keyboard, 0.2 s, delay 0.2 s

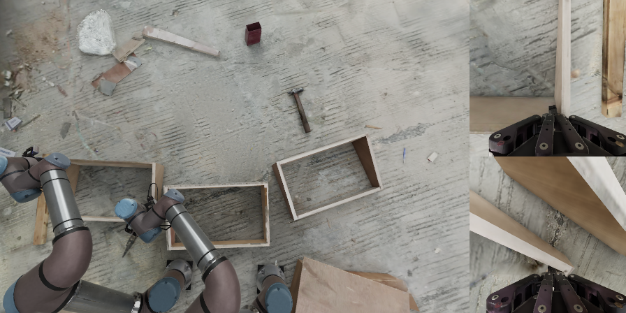R -456 1070 -130, -11 97 -23, 56 -13 -82, 0. L -886 1003 140, -2 99 17, -100 -2 3, 0. Camera 1120, 0 98 18, 100 0 0

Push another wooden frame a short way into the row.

R> a5 r8 w6 L> d4 r10 s5 x1
